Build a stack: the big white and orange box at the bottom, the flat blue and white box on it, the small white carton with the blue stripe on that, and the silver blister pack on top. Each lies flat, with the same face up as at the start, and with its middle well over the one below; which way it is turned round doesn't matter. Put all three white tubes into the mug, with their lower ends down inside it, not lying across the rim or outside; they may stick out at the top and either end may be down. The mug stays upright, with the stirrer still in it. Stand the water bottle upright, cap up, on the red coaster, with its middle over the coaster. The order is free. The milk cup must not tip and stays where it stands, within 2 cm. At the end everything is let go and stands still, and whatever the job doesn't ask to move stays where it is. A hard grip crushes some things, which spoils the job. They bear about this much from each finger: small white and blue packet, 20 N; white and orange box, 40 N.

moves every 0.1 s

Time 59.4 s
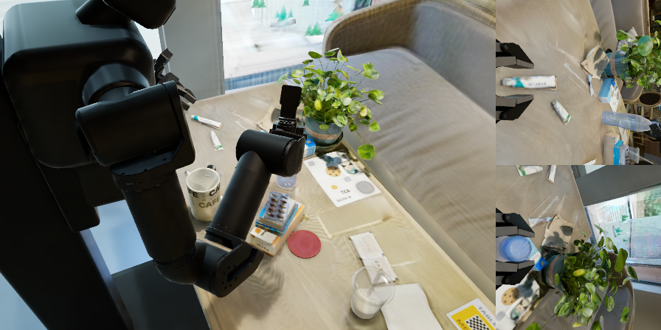C544 R529676470520550585597500478032e477662353 L449711545579550465459501409036e384620529

R500500500500500500487
R500500500500500500487
R500500500500500500487
hold
R501486498
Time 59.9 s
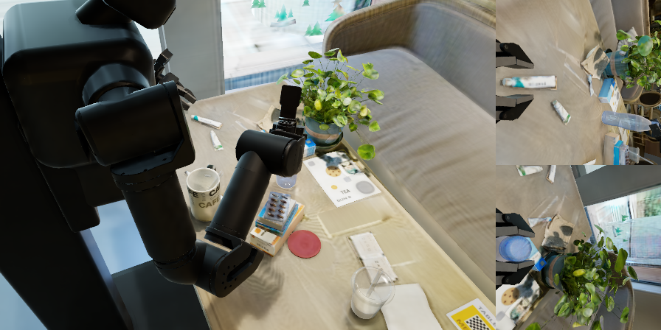C544 R529676469519550584597500478032e478661353 L449711545579550465459501409036e384620529

R501472496500499500490
R511458483501494499490
R521453470502491498490
R533462452501492497490
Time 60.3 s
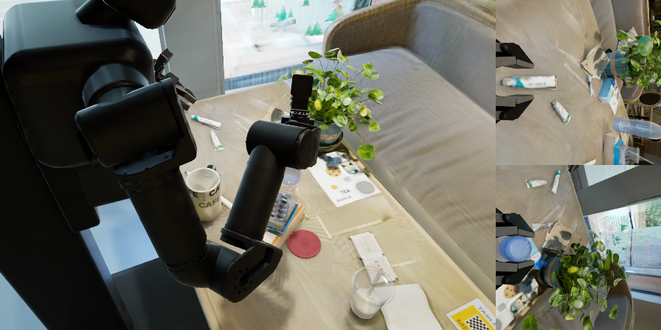C544 R533664460510551586599502487032e486658348 L449711545579550465459501409036e384620529

R533468446502492498490
R531478440501493498490
R529485437500494498490
R520497434500496499490
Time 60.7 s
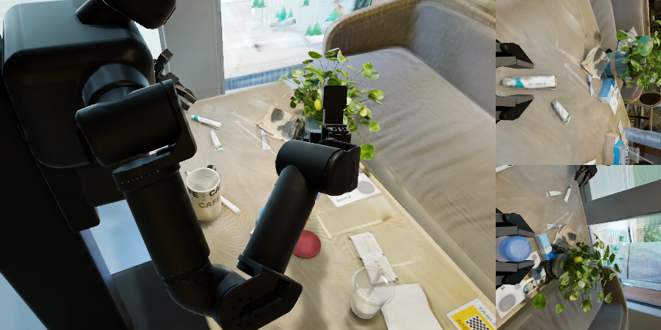C544 R543656436501550587600501499032e489649329 L449711545579550465459501409036e384620529

R515504433500497499490
R498517441500497500490
R489524450500498499490
R481532468
